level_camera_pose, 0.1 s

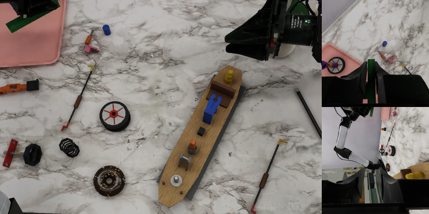R 115 521 376, -96 13 24, 16 98 7, 33. L -286 557 532, 72 49 50, 58 -3 -81, 16. Camera 697, -5 91 41, 100 5 0
R529630344404513524516598507033 L429639383572549550558497419016

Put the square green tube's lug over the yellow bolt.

R518622348404504528502600494032 L438624380572537559567484428000
